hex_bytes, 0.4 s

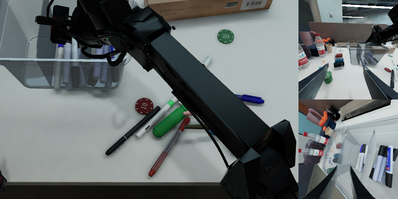R -151 672 472, -63 64 44, 77 59 25, 30. L -294 669 256, 3 1 100, 100 0 -3, 88. Camera 847, 1 90 44, 100 -2 0

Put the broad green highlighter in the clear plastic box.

8058007FF8017F47FFA49800800800800800800000
